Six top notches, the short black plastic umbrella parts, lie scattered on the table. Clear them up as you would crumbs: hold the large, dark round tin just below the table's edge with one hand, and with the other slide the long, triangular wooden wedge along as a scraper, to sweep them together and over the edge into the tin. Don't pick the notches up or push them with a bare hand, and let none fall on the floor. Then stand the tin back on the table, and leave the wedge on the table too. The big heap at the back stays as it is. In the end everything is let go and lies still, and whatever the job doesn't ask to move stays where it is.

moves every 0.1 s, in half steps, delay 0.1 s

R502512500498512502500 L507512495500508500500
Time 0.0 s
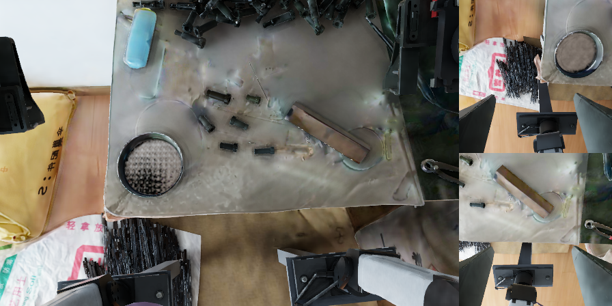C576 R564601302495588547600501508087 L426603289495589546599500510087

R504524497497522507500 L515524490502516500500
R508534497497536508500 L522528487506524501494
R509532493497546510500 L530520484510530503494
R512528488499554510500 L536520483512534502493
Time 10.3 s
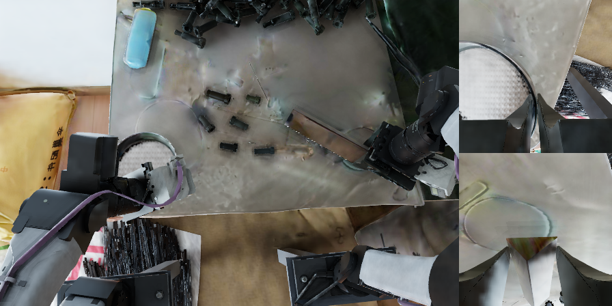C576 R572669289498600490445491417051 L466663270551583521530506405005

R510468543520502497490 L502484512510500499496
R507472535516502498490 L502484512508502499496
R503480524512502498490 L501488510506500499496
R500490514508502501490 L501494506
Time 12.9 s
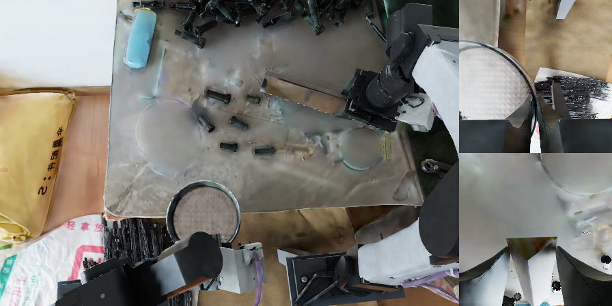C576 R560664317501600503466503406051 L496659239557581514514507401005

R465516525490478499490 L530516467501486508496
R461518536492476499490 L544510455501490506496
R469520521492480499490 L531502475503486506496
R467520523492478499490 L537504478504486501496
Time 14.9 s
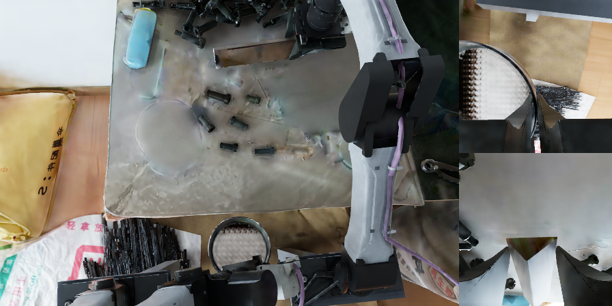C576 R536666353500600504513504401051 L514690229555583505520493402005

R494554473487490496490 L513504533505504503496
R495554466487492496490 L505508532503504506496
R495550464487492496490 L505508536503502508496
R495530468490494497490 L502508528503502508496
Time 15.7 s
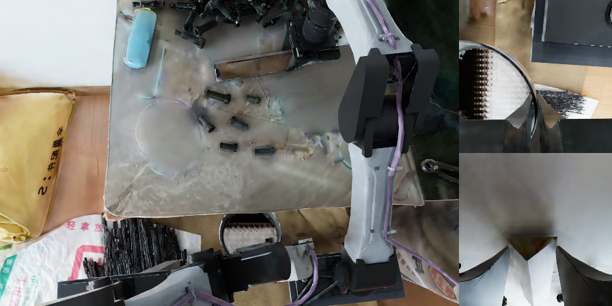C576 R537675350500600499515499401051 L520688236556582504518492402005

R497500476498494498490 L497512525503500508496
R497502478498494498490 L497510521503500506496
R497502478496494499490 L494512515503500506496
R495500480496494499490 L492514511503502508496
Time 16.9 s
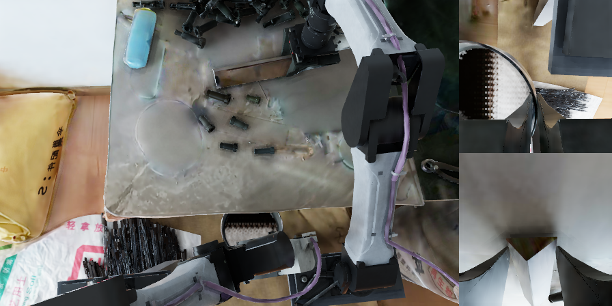C576 R536675347500600498518498402051 L520689239554584504517493402005

hold
hold
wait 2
R506500487
R510500470500502498490
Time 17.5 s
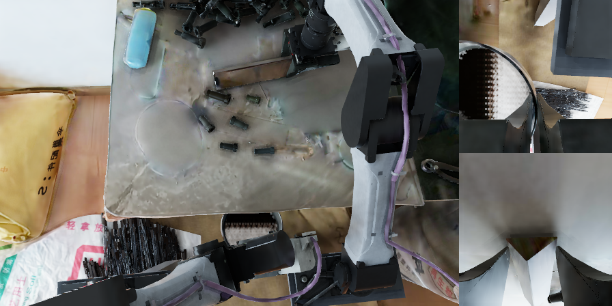C576 R536676346501600498518498402051 L520689239554584504517494402005

R515498451
R520498443500506500490
R523498432500506500490
R524500428500508498490
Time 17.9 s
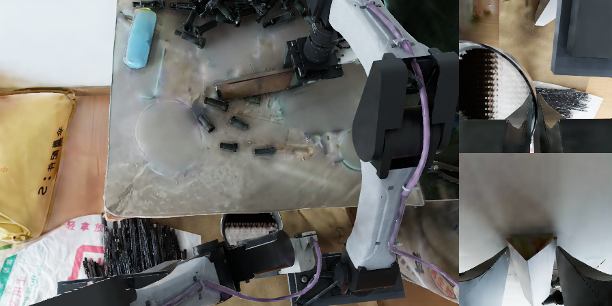C576 R537675336501600499518499402051 L520689239554584504517494402005

R522502426500508498490
R522504428500510498490
R522506426498510498490
R520506426498512498490
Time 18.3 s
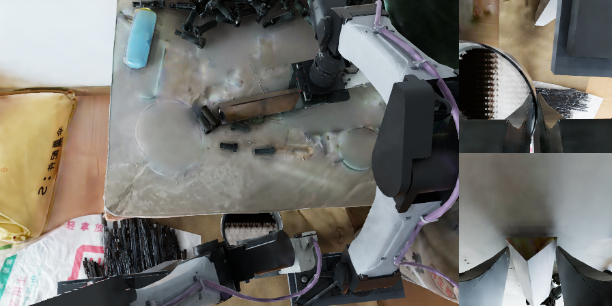C576 R540675322502600499517499401051 L520689239554584504517494402005

R518506429498512498490
R516506429498512498490
R512506428500512498490
R508508426500512498490
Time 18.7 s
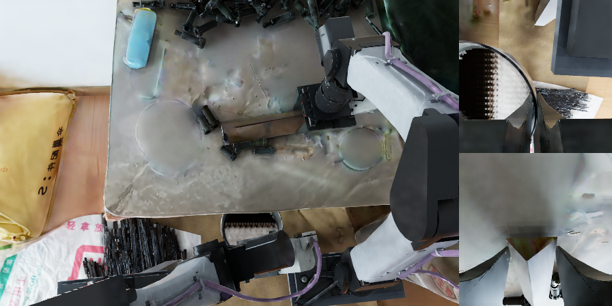C576 R541674309503600500514499401051 L520689239554584504517494402005

R504508429498512498490
R499508437498510498490
R497508454498508500490
R497508462498508500490
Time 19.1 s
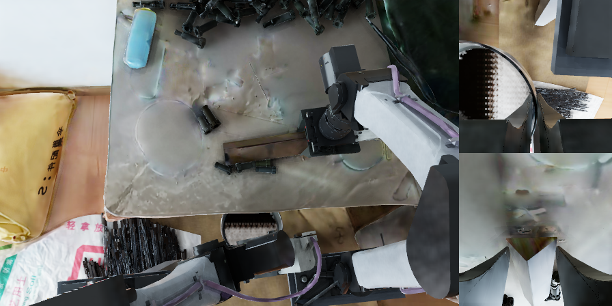C576 R542674297503600500511499401051 L520689239554584504517494402005

R497510468498508500490
R496510470496506499490
R496510474496506499490
R497508482496506499490
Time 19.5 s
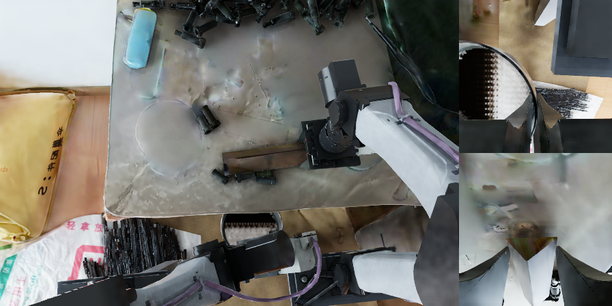C576 R541674292503600500510500400051 L520689239554584504517494402005

R497508482496506499490
R498508484498506498490
R499510480496506499490
R499510482496506499490
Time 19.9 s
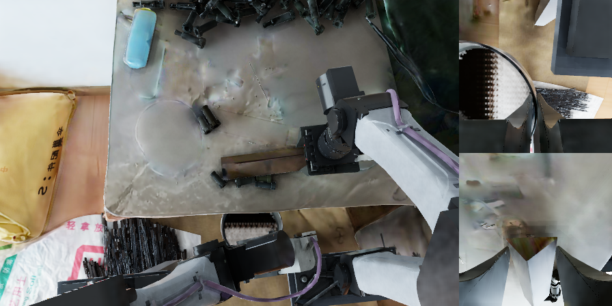C576 R541674289503600500509500400051 L520689239554584504517494402005

R500510488496506499490
R499508492496506501490
R499508496
R500508498
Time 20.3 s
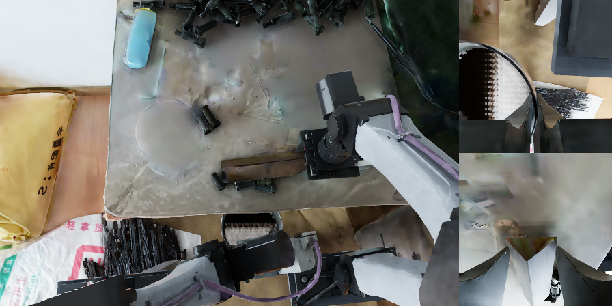C576 R541674288504600500508500400051 L520689239554584504517494402005

R500510498
R500510498
R500510498
R500508498
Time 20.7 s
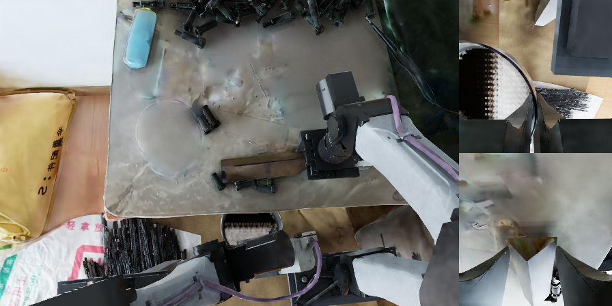C576 R541674288504600500507500400051 L520689239554584504517494402005

R499508496
R500506498
hold
hold
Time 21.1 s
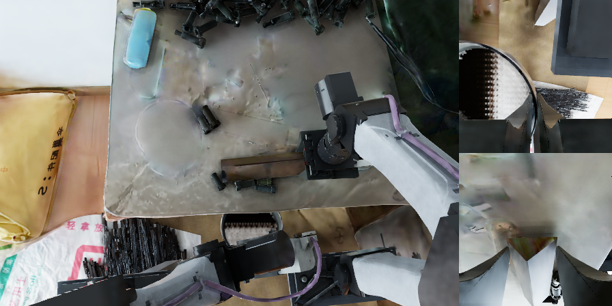C576 R541675287504600499506498400051 L520689239554584504517494402005

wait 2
R508500499500498500490 L504500499
R518500495502498498490 L508500499
R524500486 L514500500
R529498480 L516500500
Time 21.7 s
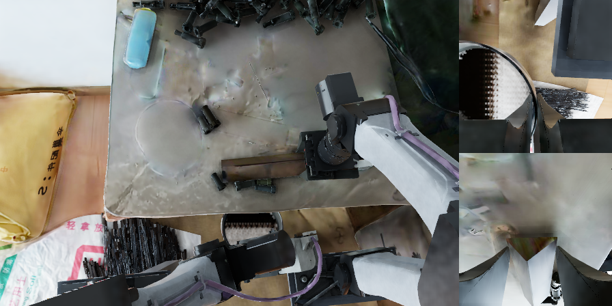C576 R542676287503600498505498400051 L521689239554584504517494402005

R528494472 L514498496500506498496
R522492469503496495490 L511498494500512498496
R517492465503496495490 L507498493500512498496
R515494463 L507498493500510498496
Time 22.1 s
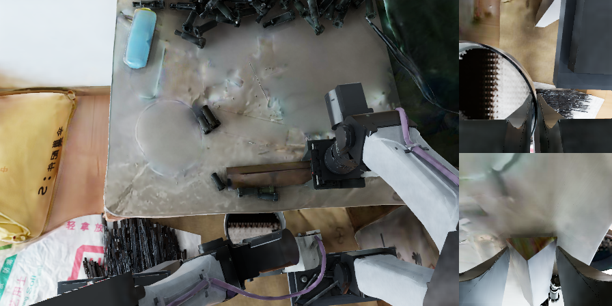C576 R544676282503600498506498400051 L522689240554584504516495401005

R515494462 L503500493500508498496
R514494460 L503500493500506498496
R514494472 L503500493500506498496
R513496476 L503500493
